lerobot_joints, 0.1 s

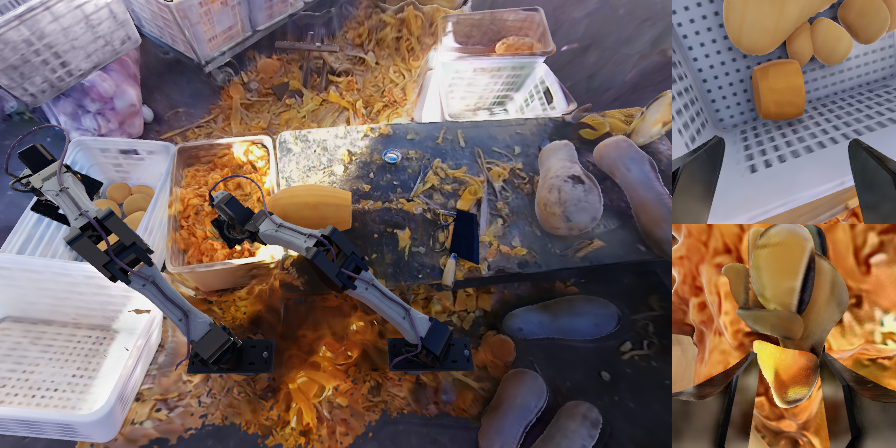R joints 56 161 136 -20 -1 12, 362 307 214, 38 60 -70, 74 -66 -16, 42. L joints 47 137 129 -47 -10 -23, 380 684 355, 25 53 -81, 94 -32 9, 87. Camera -148 -10 1193, 49 -1 -87, -1 -100 0
{"right_j1.pos": 56.4, "right_j2.pos": 160.5, "right_j3.pos": 135.5, "right_j4.pos": -19.9, "right_j5.pos": -0.9, "right_j6.pos": 12.0, "right_grip.pos": 48, "left_j1.pos": 47.3, "left_j2.pos": 136.8, "left_j3.pos": 128.5, "left_j4.pos": -47.0, "left_j5.pos": -10.0, "left_j6.pos": -22.9, "left_grip.pos": 100}

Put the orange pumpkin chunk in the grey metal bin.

{"right_j1.pos": 56.5, "right_j2.pos": 160.4, "right_j3.pos": 136.9, "right_j4.pos": -16.1, "right_j5.pos": -1.3, "right_j6.pos": 11.3, "right_grip.pos": 42, "left_j1.pos": 47.3, "left_j2.pos": 136.8, "left_j3.pos": 128.5, "left_j4.pos": -47.0, "left_j5.pos": -10.0, "left_j6.pos": -22.9, "left_grip.pos": 100}
